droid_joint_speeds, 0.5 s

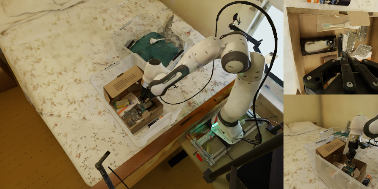R joints 13 16 27 -133 15 152 22, 401 380 67, -6 26 -96, -6 96 26, 3. Camera -135 754 1262, 42 -29 -86, -56 -83 0

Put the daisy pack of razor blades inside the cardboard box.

[0.01, 0.00, -0.01, 0.00, 0.01, 0.00, 0.00, 1.00]
